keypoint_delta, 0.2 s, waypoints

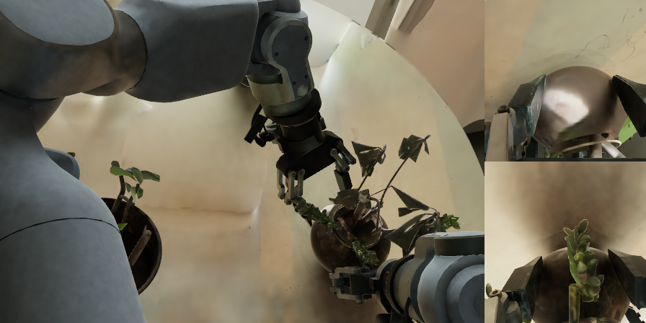R 255 809 378, -8 88 47, -99 -1 -16, 62. L 220 805 473, 41 86 -31, 82 -20 53, 62. Camera 845, 10 82 56, 99 -12 0

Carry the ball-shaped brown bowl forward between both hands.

R498497509493496506502496508 L507504489498498487503495495
